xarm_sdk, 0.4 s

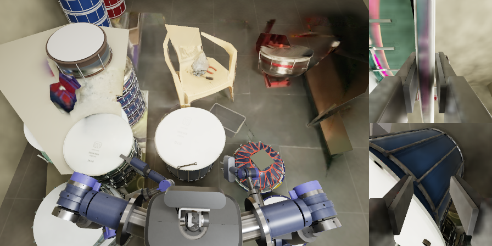R 395 -207 504, 43 22 -87, -89 -4 -45, 36. L 305 395 854, 47 88 0, 1 0 100, 14. Camera -119 16 2027, 49 3 -87, 4 -100 -1
right.set_servo_cartesian([394.8, -207.1, 503.7, -152.6, 10.6, -82.2])
right.set_gripper_position(337)
left.set_servo_cartesian([305.5, 394.7, 853.5, 90.3, -0.7, 152.0])
left.set_gripper_position(129)

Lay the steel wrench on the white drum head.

right.set_servo_cartesian([404.4, -97.5, 540.7, -166.4, 12.6, -80.4])
right.set_gripper_position(324)
left.set_servo_cartesian([305.6, 394.9, 853.7, 90.2, -0.6, 152.1])
left.set_gripper_position(0)
